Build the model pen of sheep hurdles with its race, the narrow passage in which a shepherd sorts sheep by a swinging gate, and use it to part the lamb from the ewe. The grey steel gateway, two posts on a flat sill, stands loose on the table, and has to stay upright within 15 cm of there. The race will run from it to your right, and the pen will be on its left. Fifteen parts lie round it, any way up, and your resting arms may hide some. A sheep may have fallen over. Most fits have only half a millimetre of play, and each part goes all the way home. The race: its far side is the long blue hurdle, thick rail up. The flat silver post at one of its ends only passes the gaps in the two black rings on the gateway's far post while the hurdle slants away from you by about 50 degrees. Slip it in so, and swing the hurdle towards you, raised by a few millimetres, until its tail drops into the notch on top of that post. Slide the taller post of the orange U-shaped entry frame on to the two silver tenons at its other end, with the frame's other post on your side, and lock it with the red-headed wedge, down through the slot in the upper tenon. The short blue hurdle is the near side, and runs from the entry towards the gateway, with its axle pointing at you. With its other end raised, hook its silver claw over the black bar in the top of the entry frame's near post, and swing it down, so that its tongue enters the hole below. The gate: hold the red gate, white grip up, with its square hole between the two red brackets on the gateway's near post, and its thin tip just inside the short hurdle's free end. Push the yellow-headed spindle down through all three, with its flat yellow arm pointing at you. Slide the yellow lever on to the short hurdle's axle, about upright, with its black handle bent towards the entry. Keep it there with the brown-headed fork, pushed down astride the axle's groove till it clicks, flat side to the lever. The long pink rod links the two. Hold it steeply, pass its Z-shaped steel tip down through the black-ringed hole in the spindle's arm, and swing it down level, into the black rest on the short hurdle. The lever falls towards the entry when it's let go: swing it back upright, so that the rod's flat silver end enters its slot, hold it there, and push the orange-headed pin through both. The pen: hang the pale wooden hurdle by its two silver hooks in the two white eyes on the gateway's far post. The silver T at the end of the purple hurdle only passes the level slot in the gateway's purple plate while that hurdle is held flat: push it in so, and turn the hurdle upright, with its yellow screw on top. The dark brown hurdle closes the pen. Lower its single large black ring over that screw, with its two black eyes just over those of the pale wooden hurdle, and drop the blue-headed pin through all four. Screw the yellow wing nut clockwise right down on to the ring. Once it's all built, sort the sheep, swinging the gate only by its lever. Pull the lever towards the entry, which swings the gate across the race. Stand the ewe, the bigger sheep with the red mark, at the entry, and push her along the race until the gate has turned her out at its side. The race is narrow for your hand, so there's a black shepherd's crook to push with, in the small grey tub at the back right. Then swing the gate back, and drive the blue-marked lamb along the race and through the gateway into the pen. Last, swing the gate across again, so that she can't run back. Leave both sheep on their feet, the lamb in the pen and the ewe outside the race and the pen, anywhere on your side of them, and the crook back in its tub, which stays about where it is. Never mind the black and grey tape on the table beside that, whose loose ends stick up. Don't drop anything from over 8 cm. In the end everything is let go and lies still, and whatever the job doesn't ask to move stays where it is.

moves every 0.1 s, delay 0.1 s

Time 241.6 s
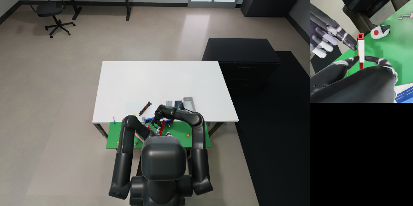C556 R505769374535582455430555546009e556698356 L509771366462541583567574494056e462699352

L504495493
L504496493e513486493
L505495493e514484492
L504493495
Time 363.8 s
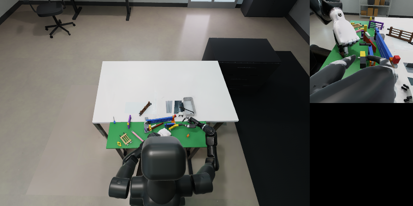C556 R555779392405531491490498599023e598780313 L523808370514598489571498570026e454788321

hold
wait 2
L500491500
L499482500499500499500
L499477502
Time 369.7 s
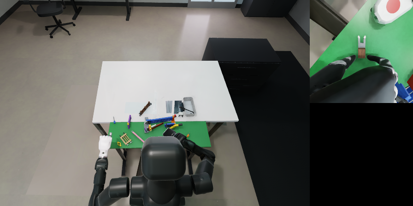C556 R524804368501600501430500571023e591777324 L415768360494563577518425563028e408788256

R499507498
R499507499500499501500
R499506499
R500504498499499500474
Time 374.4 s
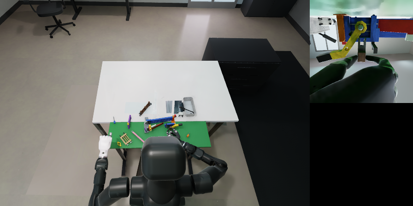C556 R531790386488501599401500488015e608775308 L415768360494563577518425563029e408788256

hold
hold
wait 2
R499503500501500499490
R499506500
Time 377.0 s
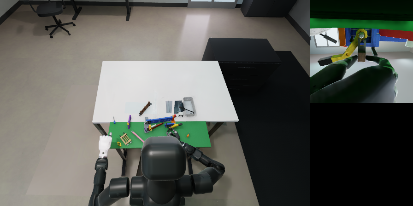C556 R531793386489497599401503489015e604780306 L415768360494563577518425563029e408788256

R499502500
R499503499
R499504499
R499504499
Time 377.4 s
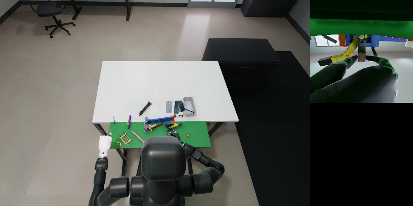C556 R531794386489496599401502489015e604780305 L415768360494563577518425563029e408788256

R499504499
R499504499e496506494
R500505499e495506494
R500505499
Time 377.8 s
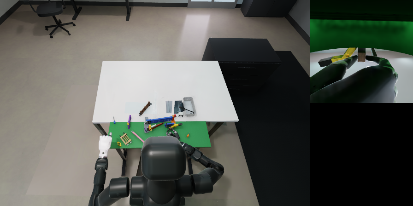C556 R531794386489495599401502489015e603781305 L415768360494563577518425563029e408788256

R499505500
R499504500
R499504499
R499503499
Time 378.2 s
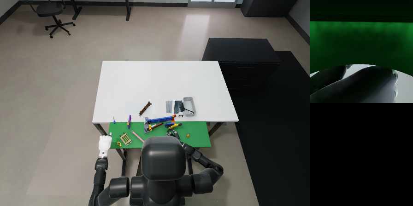C556 R531795387490496599401502490015e602782304 L415768360494563577518425563029e408788256

R500503499
R499503499
R499503499
R499502499
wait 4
R500503500
R499504500
R500504500
R500502500
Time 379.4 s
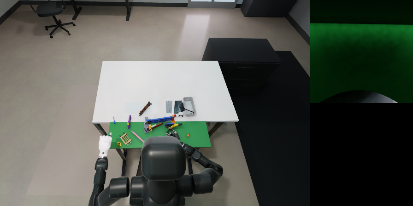C556 R531796387490496599401502490015e602782304 L415768360494563577518425563029e408788256

R499501500
R499501500
R499500500
R500501500
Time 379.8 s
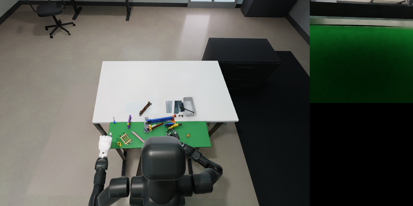C556 R531798387490497599401503490015e601783304 L415768360494563577518425563029e408788256

R500501500
R499501500e496504496
R499502500e496505496
R500504500
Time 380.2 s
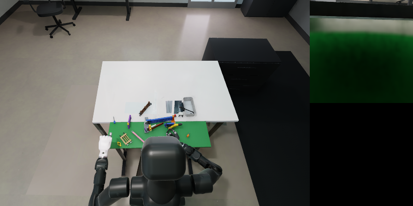C556 R531798387490496599401502490015e600784303 L415768360494563577518425563029e408788256

R500503500
R500503500
R500503500
R500503500
R500503500
R500503499
R500503499
R500503500
R500503500
R500501500
R501499502499502500491
R500498502
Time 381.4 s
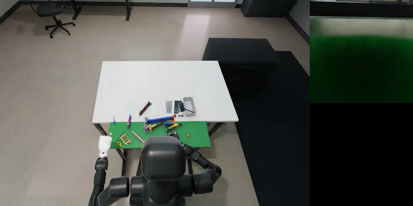C556 R531798387490495599401502490015e600784303 L415768360494563577518425563029e408788256

R500497502
R500498501
R500498501
R500498501
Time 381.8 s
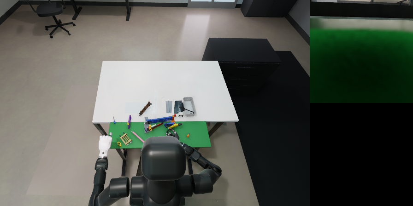C556 R531798387491496600400502491015e599784303 L415768360494563577518425563029e408788256

R500498501
R500498501
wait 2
R500499500500501501520
R500499500500501501520
R500498500500500501513
R501498500
hold
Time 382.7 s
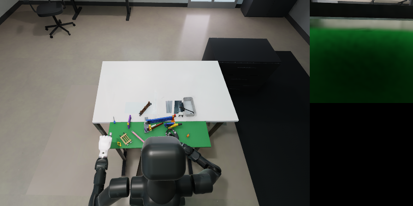C556 R530798387491497600400502492024e599784303 L415768360494563577518425563029e408788256

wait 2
R501492498
R502485496
R502479496
R502478497
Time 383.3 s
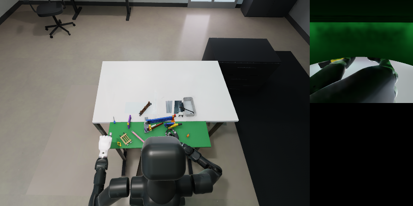C556 R530794386491497600400501491024e601784303 L415768360494563577518425563029e408788256

R502485498
R502493500
R502499501
hold
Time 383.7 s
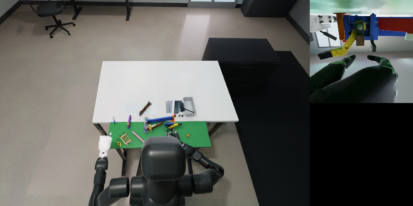C556 R530790385491497600400500491024e603782302 L415768360494563577518425563029e408788256

hold
R506499499498503503500 L509504502496502501492
R511497496495506506500 L518509504492505502492
R514496492493507509500 L528514507487509503500
R515497490493506511500 L533515510485511504500
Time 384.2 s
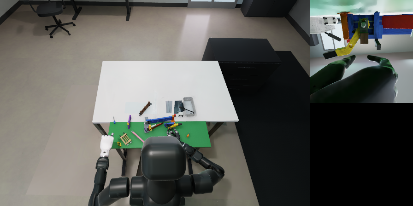C556 R533788385496501600400494496024e604782300 L419772361495570571521431570028e407788259

R521495488491509514500 L538518513482513505500
R527493486489511517500 L542519515481515505500
R529491483489511519500 L544517516481516505500
R531492483489511519500e498508462 L544516517482515506500
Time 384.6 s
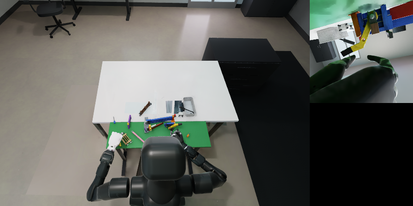C556 R540786382506513599403476509024e605783294 L431781364501586552535451580027e402787270

R532492482490511520500e496509460 L544516519482515506500
R532492481490512522500 L546516519481515505500
R533493480489511522500 L545516519482515504500
R535489481491510521500 L545514518483514504500
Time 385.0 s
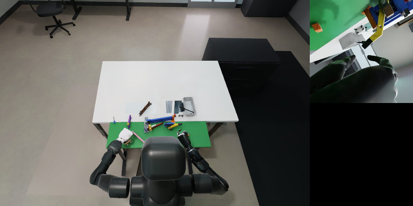C556 R554782376515534593419451531024e606785280 L449793369502598519555483582027e404784294

R538488481492510521500e499499464 L536511516486511503500e508480550
R540488481492510521500e496500462 L531507513490510502500e503477542
R541488479493509522500 L513507510496505503500
R542486478494508522500 L503509508
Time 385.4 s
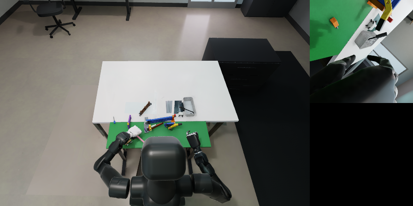C556 R568776369512550586443433547024e607783268 L463799373500600500567500574027e408779310

R545486478495507520500e505487464 L500508503
R544486479497505518500e502487464 L500505500e490491502
R541489480497505516500 Le488488503
R538492482497504513500 L497500500
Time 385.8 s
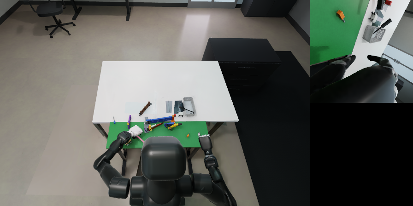C556 R584770362501557582469422555024e610778257 L464802374500600499568501574027e407777312

R531493485498502509500e503487478 L497498502
R526496488498501507500e500492483
R515498493499501504500 Le494493502
R508501497 Le494493502
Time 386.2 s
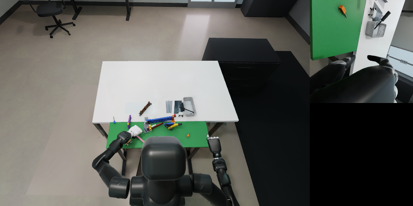C556 R593767358494559580480420557024e612774249 L463802374499600499567501574027e405776313

L498499500
hold
hold
hold
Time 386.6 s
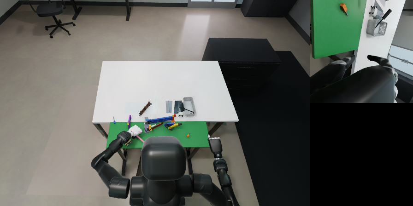C556 R595767357494560580481421558024e612773248 L463802374499600499567501574027e404774313

hold
hold
L500503500
L501506500
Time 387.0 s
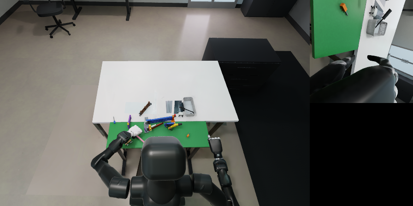C556 R595768357494560580481421558024e611773248 L463801374499600500567501574027e404774313

L500507500
L500508499
L499509499
L500508499
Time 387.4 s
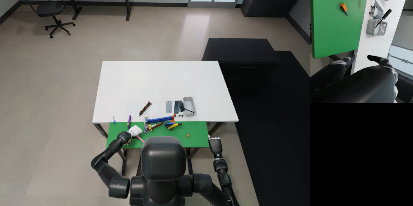C556 R595768357494560580481421558024e611773248 L463802375500600500567500574027e404774313

L500509499
L500509499e498500498
L500509498e498499498
L499508499
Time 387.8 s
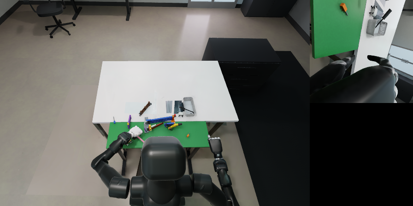C556 R595768357494560580481421558024e611773248 L464805374500600500568500573027e404775312

L498508501
L498508500
L498507499
L499507499
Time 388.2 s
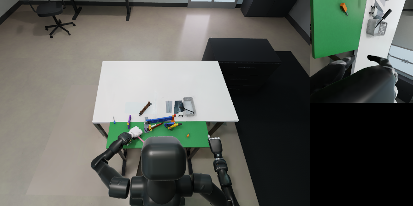C556 R595768357494560580481421558024e611773248 L463807374500600500567500574027e404775312

L499506499
L499505499
L500504499
L500503499
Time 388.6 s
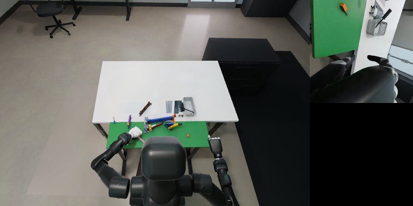C556 R595768357494560580481421558024e611773248 L463808374500600500567500574027e404775311

L500502499
L500502500
hold
hold
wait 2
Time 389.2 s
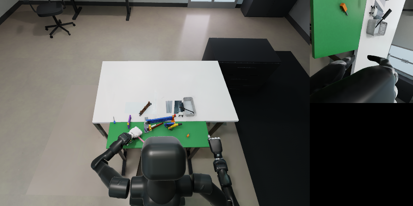C556 R595768357494560580481421558024e611773248 L463809374499600500567501574027e404776311

L500502499
L500503499
L500503499
L500504499
L500504499
L500504499
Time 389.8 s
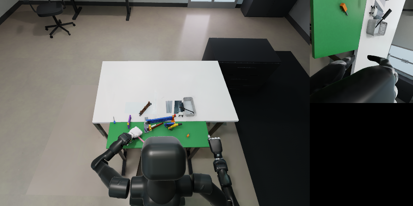C556 R595768357494560580481421558024e611773248 L463809375499600501567500574026e404776311

L500503498
L500500500500500500500
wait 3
L500500499
L500498500
L500498500500500500476
L500498500500500500476
L500498500500500500494
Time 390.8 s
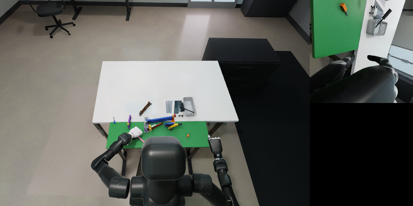C556 R595768357494560580481421558024e612773249 L463809375500600501567500574011e404776311

L500498500500500500494
L500498500500500500494
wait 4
R492492509497499505500 L499491501
R484483518494497510500 L499483501
R474472525493492513500 L508473501501506499494
R469469527493489515500e512506556 L515466501501513500494
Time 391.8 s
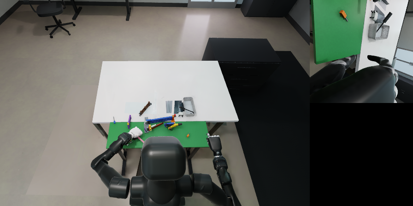C556 R592766360486565574488424564024e614773255 L464806373499600498569502573011e404774313

R467470527491487514500e509505561 L523463502502520503494
R465469527491486515500 L527462503503524505494
R465471526490483513500 L530463503504525508494
R465474525489482510500 L531465504505524510494e514453547
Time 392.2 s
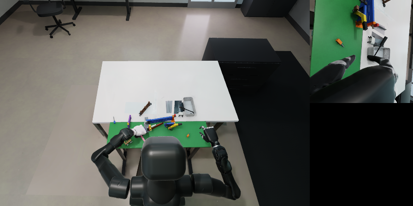C556 R578758368458571556491435575024e618773275 L472795371494600499585506552011e405766323

R466477523489481507500e503485564 L533467503506523513494e520448548
R465478521489479505500e498484564 L530466505508522516494
R464479520489478503500 L531467504508520518494
R463481519489478500500 L535471501508519518494e543450540
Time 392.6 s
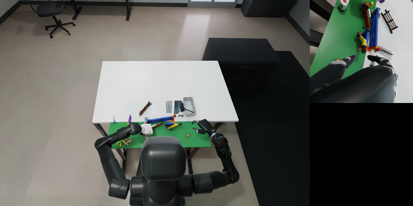C556 R565754375439574527475450583024e619767298 L482785371474596507594523526011e414750339

R463482518489478497500 L536474499509517519494e548447536
R462483517489477495500 L533473501511515521494
R461484516490477492500 L532475500512512521494
R459485514491478490500 L532480497511511520494e559442518
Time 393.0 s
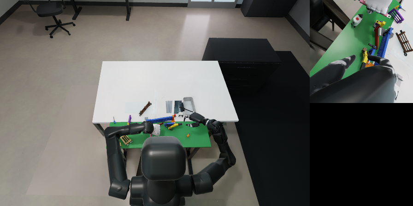C556 R554752379438579496452466580024e617758317 L490779371454586521589545511011e428736350

R457486512492479488500e475451555 L528484497510509518494
R456487511493479486500e471447552 L524483501511507516494
R460490510494481482500 L520488500509505512494e543462500
R458489509494483481500 L515492499508504510494
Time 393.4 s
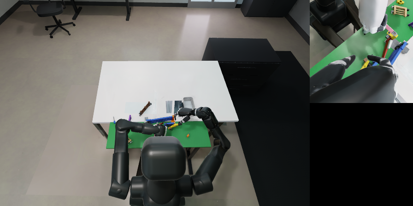C556 R539751382457585468426488566024e607743337 L500774369437569535576565509011e448719355

R453493505495484479500 L513494500507503509494
R452495503496486477500e447440534 L513496499506502508495e533478495
R454498500498488475500 L510498498503502505495e524478494
R455499501500490474500 L507496500502502501495
